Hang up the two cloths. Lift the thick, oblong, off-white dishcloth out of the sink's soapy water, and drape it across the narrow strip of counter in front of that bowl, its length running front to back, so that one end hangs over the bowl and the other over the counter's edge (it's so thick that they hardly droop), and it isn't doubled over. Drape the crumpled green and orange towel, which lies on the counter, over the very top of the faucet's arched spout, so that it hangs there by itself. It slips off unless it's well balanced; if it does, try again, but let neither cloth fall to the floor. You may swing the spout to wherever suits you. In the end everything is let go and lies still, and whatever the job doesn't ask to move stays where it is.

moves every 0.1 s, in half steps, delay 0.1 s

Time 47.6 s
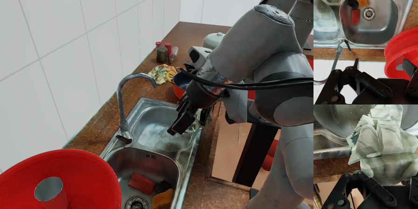C537 R558681450500600500546500589069e635533477 L508603362456588519467503406087e653558323

R582554474500506500460
R578550476500506500460
R578548476500506500460
R572544477500506500460
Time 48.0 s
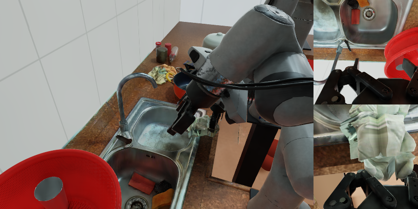C537 R569688447499600500546500589059e633533477 L508603362456588519467503406087e653558323

R566540478499506498460
R559538478499506498460
R564540479500506496460
R563540485498506492460
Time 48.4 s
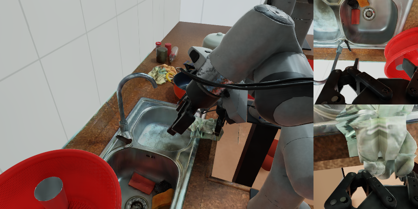C537 R574691445495600502545500589056e630533478 L508603362456588519467503406087e653558323

R564538486495506487490
R563536489496506484522
R561536490496506484521
R562536492497506483530
